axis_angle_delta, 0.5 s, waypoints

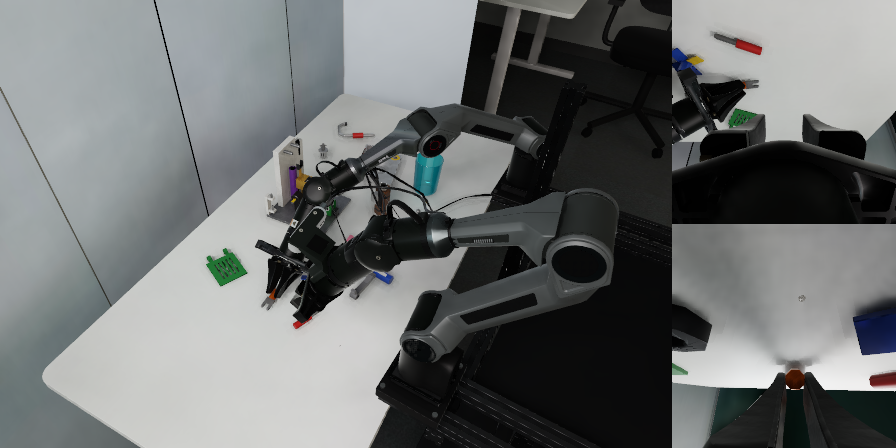R 348 239 20, 4 74 -67, -100 4 -1, 13. L 216 320 177, 57 5 -82, -7 100 1, 33. Camera -106 758 851, 37 -63 -69, -86 -51 0

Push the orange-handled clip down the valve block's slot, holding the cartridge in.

right position: -0.4 0.1 -0.1; rotation: -0.16 0.62 0.77 0.8; gripper: 0.0
left position: 0.0 0.0 0.0; rotation: -0.86 0.02 0.51 0.1; gripper: 3.4
